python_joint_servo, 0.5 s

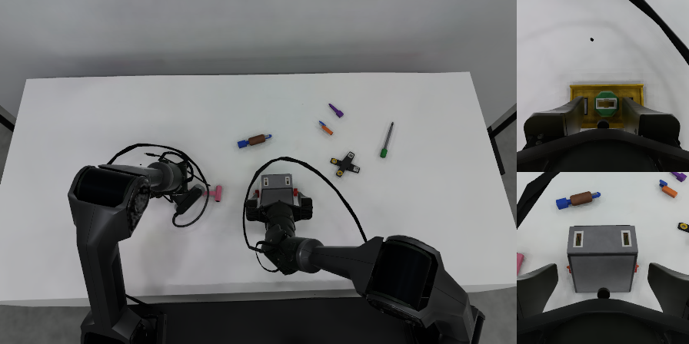R joints 58 123 -61 -77 39 -51, 299 6 98, 71 1 -70, 2 -100 0, 98. L joints -15 127 -56 77 28 52, 381 311 23, 34 36 -87, 69 -72 -2, 41. Camera 20 38 954, 38 2 -93, -1 -100 -2
right.servo_j([1.007, 2.151, -1.073, -1.349, 0.679, -0.896])
right.gripper.move(0.098)
left.servo_j([-0.260, 2.220, -0.982, 1.342, 0.488, 0.903])
left.gripper.move(0.041)

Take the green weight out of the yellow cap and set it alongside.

right.gripper.move(0.099)
left.servo_j([-0.256, 2.235, -1.000, 1.386, 0.474, 0.860])
left.gripper.move(0.036)
